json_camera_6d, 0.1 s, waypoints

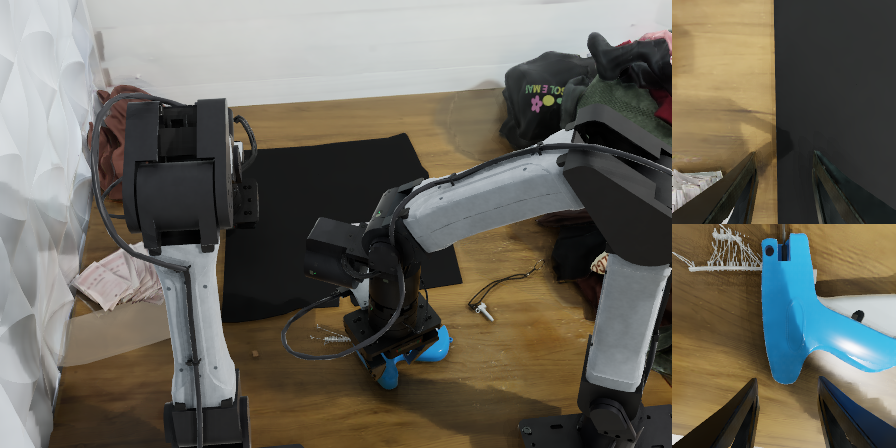R 69 175 991, 2 71 71, 88 -34 32, 47. L -164 -6 1187, -2 29 96, 100 -5 4, 44. Camera 869, 0 -71 -70
{"right": {"position": [0.069, 0.175, 0.991], "rotation": [-0.465, -0.620, 0.632, 0.885, -0.342, 0.317], "gripper": 0.047}, "left": {"position": [-0.164, -0.006, 1.187], "rotation": [-0.059, -0.955, 0.289, 0.998, -0.050, 0.038], "gripper": 0.044}}

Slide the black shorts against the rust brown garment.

{"right": {"position": [0.095, 0.128, 0.963], "rotation": [-0.467, -0.614, 0.636, 0.884, -0.341, 0.320], "gripper": 0.048}, "left": {"position": [-0.164, 0.016, 1.211], "rotation": [-0.062, -0.955, 0.291, 0.998, -0.052, 0.045], "gripper": 0.044}}
